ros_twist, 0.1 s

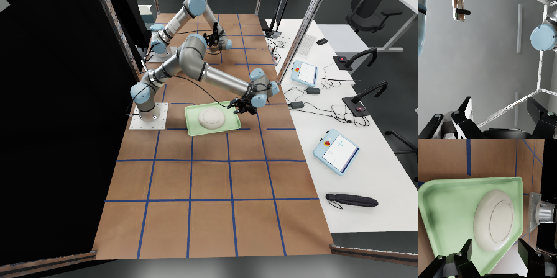R 575 -392 93, -75 0 -67, -67 -1 75, 73. L 478 125 357, 2 -60 80, 3 -80 -60, 88. Camera 408 -1135 988, 1 50 -87, 100 -1 1

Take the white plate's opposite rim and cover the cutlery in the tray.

right_twist: {linear: {x: 0.000, y: 0.000, z: 0.000}, angular: {x: 0.00, y: 0.00, z: 0.00}}
right_gripper: {position: 0.073}
left_twist: {linear: {x: 0.000, y: 0.000, z: 0.000}, angular: {x: 0.00, y: 0.00, z: 0.00}}
left_gripper: {position: 0.087}
